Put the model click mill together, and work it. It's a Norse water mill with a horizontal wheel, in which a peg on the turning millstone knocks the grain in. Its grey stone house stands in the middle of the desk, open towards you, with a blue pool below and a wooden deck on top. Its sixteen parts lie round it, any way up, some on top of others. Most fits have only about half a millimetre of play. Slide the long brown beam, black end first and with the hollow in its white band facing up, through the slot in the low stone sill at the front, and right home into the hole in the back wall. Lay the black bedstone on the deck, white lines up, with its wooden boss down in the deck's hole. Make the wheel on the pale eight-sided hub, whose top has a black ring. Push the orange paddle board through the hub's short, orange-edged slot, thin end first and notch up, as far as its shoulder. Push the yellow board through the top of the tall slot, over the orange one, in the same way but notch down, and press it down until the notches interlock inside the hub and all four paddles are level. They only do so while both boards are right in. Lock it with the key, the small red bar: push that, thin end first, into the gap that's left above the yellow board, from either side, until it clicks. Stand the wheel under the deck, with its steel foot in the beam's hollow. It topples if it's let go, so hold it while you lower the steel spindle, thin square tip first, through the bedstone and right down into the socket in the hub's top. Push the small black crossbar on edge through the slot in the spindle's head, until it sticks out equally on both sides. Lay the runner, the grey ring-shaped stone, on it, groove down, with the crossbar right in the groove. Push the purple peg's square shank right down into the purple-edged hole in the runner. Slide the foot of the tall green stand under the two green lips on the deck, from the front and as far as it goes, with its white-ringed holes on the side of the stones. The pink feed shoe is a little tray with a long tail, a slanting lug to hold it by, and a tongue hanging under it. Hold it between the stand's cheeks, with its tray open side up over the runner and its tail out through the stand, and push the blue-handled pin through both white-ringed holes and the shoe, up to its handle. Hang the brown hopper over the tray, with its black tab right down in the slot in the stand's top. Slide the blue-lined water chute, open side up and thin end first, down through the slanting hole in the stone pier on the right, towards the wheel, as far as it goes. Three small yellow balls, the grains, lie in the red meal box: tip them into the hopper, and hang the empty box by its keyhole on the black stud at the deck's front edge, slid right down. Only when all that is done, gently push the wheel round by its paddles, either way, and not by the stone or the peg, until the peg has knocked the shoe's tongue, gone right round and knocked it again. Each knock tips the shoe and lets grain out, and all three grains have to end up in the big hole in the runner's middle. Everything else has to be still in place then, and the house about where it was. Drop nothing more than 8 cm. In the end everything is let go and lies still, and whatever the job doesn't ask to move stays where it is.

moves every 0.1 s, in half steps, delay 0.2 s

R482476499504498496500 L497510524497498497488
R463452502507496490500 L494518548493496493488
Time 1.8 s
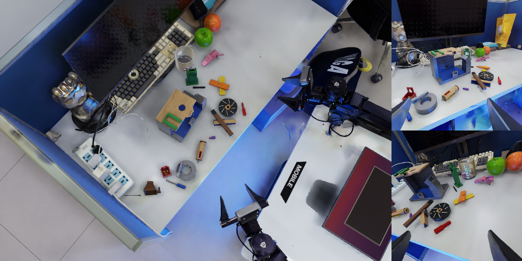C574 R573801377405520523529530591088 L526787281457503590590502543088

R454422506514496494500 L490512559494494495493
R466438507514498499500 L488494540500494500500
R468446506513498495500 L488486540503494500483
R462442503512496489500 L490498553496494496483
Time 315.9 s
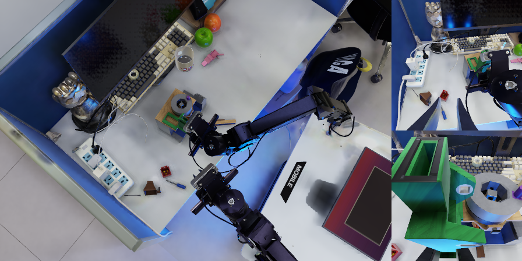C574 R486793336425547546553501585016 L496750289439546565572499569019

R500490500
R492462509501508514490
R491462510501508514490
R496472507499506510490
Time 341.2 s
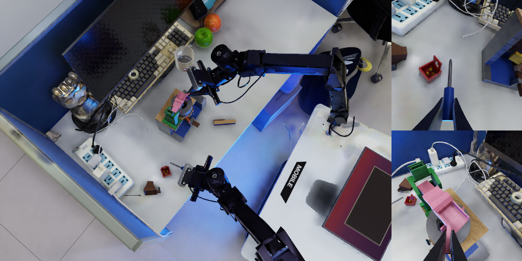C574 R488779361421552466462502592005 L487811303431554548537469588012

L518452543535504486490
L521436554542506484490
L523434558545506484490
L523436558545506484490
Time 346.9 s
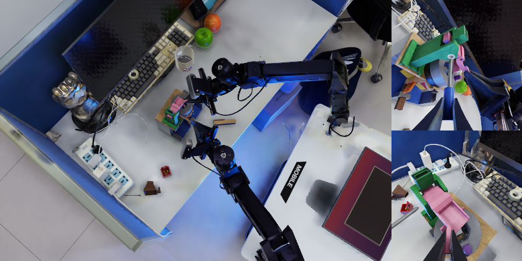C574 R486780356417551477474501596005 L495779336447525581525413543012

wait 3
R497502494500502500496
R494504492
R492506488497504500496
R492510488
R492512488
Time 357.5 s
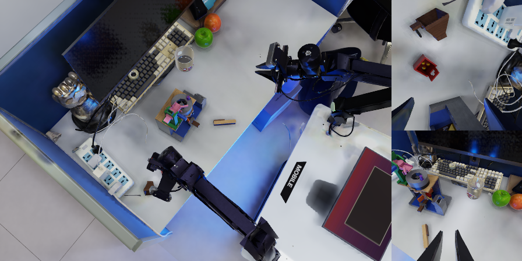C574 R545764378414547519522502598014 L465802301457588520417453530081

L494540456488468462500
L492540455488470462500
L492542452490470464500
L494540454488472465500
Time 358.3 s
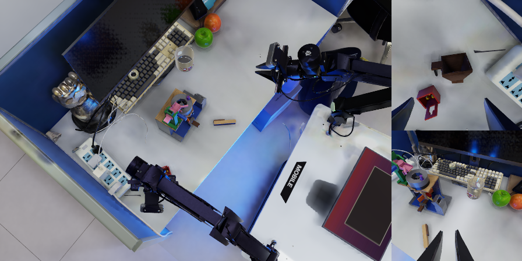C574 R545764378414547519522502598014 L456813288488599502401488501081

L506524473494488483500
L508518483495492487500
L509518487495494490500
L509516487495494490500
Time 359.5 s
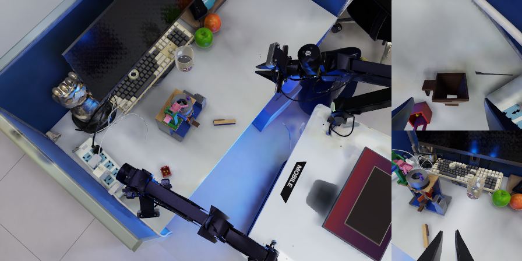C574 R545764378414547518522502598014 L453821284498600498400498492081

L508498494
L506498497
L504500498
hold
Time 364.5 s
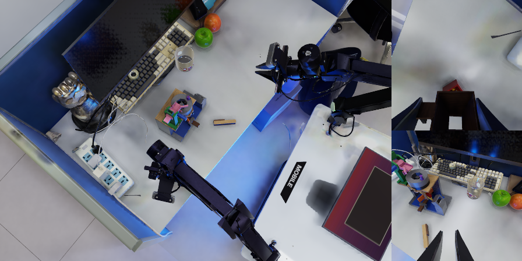C574 R545764378414547518522502598014 L469812295480597488404483523062

L511424532487532529490
L513422533490532529490
L511422529490532529490
L507424528487534529490
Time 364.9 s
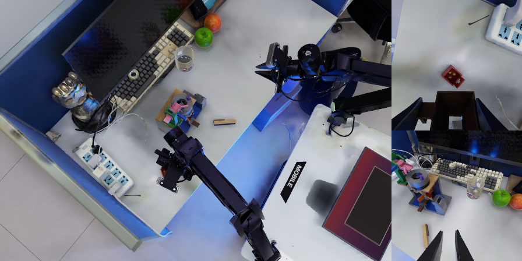C574 R545764378414547518522502598014 L474803301463592485415473544062

L507426528487534529490
L506426529489534530490
L506422529489532530490
L504422528489532530490
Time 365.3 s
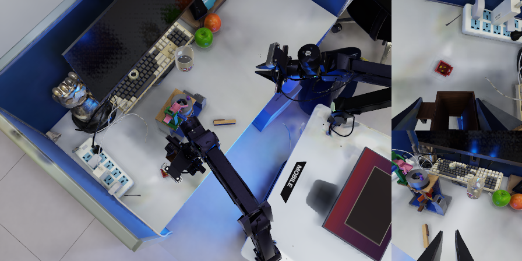C574 R545764378414547518522502598014 L477793307447584487432466565062

L504422528490532529490
L504420528490534529490
L506422529489534530490
L506422529489534530490
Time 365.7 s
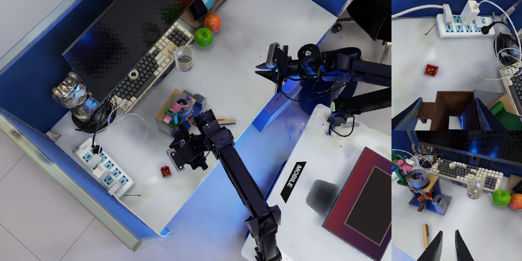C574 R545764378414547518522502598014 L479783313433574494453464581062

L504420531490532532490
L504418531492532530490
L506418532490532529490
L506418535490532529490
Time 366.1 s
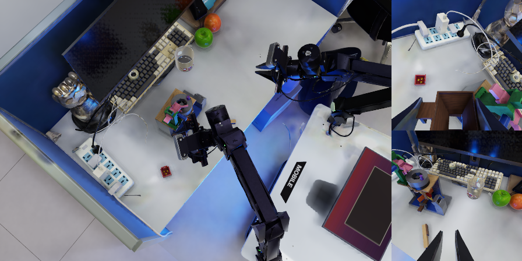C574 R545764378414547518522502598014 L481773319422562504478467592062

L506418538490532529490
L505418542492534530490
L502416545492534530490
L498424555492534530490
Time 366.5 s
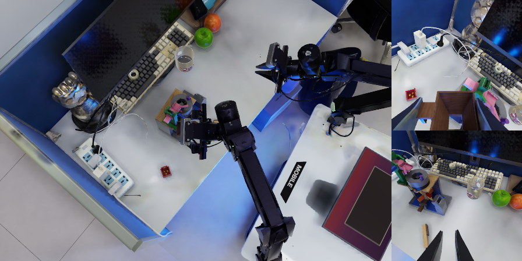C574 R545764378414547518522502598014 L483763326416552517504474597062

L495432565493534529490
L482458565494532527490
L473484559494530524490
L474494544495524520490
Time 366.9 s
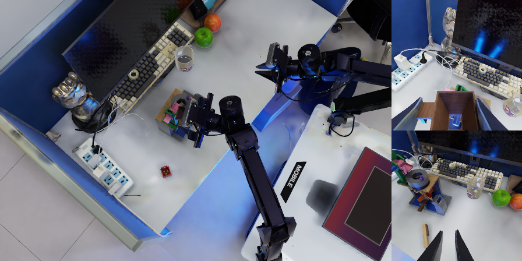C574 R545764378414547518522502598014 L483756337414540532528485595062

L478490534501518517490
L483486528504514514490
L486486528504514514490
L487490526504514514490
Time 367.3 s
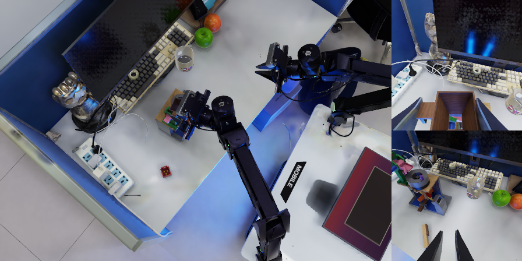C574 R545764378414547518522502598014 L478760344416535541542495591062

L487488523505512513490
L490482517506508508490
L494480513507506507490
L495480512507506507490
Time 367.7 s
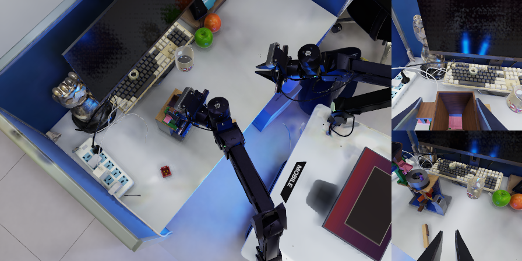C574 R545764378414547518522502598014 L476764348418532546549500587062

L493480510507504507490
L495478509507504507490
L497480506509502505490
L499482504509502505490
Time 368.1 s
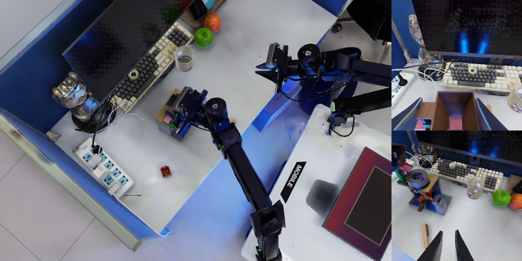C574 R545764378414547518522502598014 L475767350418532548551502586062

L499486504507502504490
L499484504507502504490
L499478501507500504490
L497472500509500502490
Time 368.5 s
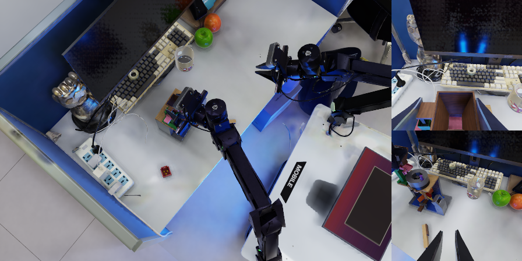C574 R545764378414547518522502598014 L475768350418531549552502585062

L497470500509500502490
L499470501507500504490
L499470501507500504490
L499470501507500504490
L500476500506500503490
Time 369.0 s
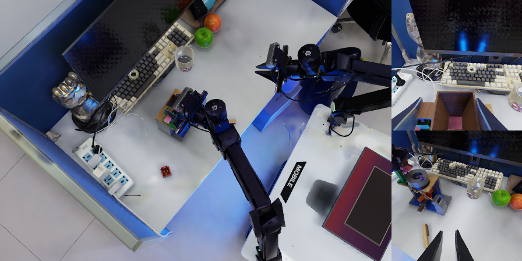C574 R545764378414547518522502598014 L475769350418531549552502585062

L500484500
L500488500
L500496500
hold
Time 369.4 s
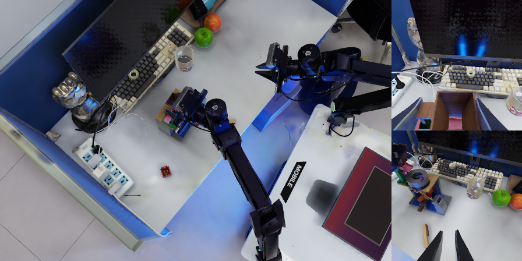C574 R545764378414547518522502598014 L475766351418528550552500585062

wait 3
L504496501503500500490
L510494501504498501490
L507496501
L506502500
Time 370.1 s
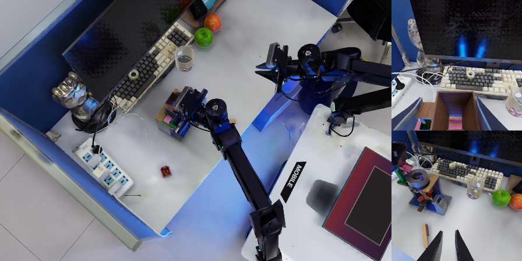C574 R545764378414547518522502598014 L475765350418527550552500586062

L503506500
L501506499
L500506500
L500506500
L500504500
L500504500
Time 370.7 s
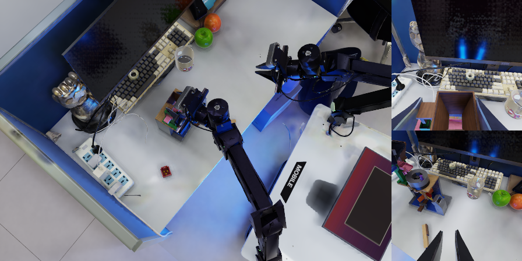C574 R545764378414547518522502598014 L476764350417526550551499586062

L500504500
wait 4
L501504501497502500490
L503510503
L502512504
L502510504
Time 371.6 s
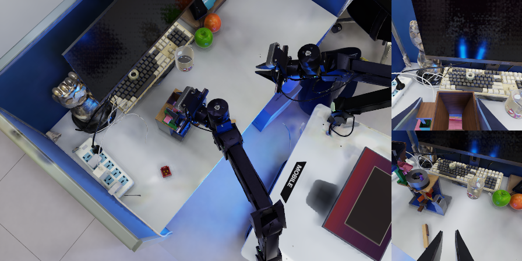C574 R545764378414547518522502598014 L476765350417527549551499586062

L500510503
L500514503
L499530501494502497490
L500548500488502495490
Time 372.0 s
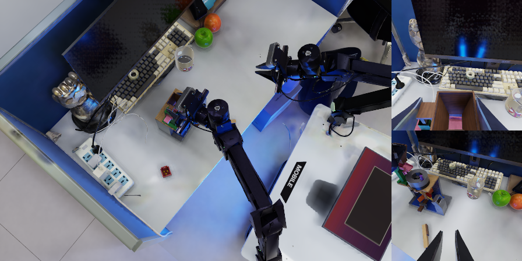C574 R545764378414547518522502598014 L476766350417527550551499586062

L500548500488502495490
L500550500488502495490
L503556500487502494490
L503560500487502494490
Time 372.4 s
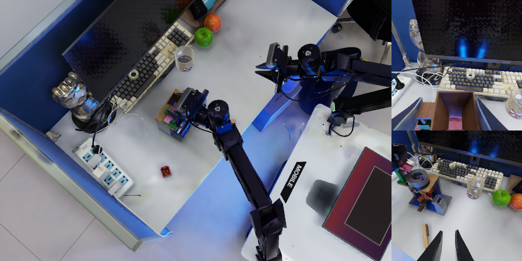C574 R545764378414547518522502598014 L476767350417525549551499586062

L507562498484504491490
L507580495477504487490
L508582494474504487490
L510578495477504487490
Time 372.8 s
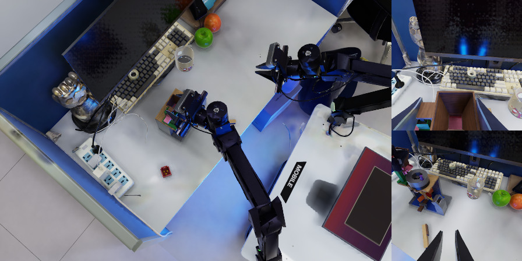C574 R545764378414547518522502598014 L475769350417526549550499586062

L508576494478504488490
L506542497487502494490
L503508500497502497490
L503514500496502496490
L503520500493502496490
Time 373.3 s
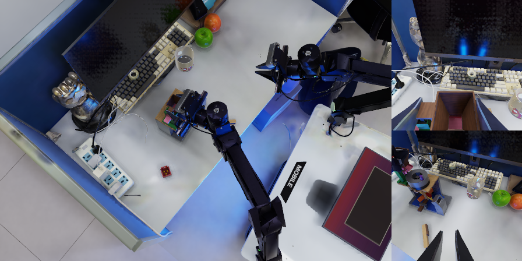C574 R545764378414547518522502598014 L475769350416525549550499586062

L501518499493502496490
L503520500493502496490
L503520500493502496490
L503518500493502496490
L501518499494502497490
L501518499496502496490
L503516500
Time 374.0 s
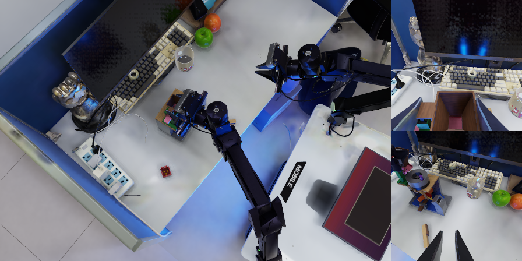C574 R545764378414547518522502598014 L475769350417526549551500586062

L503516500
L501516499
L501514499
L503512500
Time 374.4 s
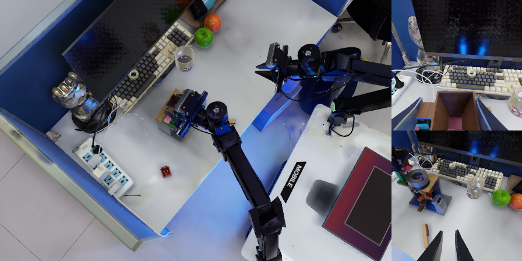C574 R545764378414547518522502598014 L475769350417526550551500586062

L501510501
L500510500
L500510500
L500510500
L501510501
L501510501
L500510500
L500510500
L501510501
L503536497490500493490
L504560496483500490490
L507582493475502486490
L508602488468502482490
L508600491472502483490
L511604491474502484490
L511602491474502484490
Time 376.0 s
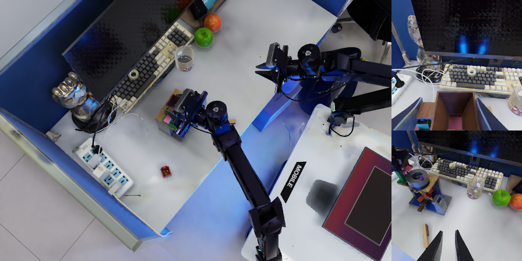C574 R545764378414547518522502598014 L475770350417527549551500586062

L511602491474504484490
L511600491472504483490
L511602491472504483490
L508578494480502487490
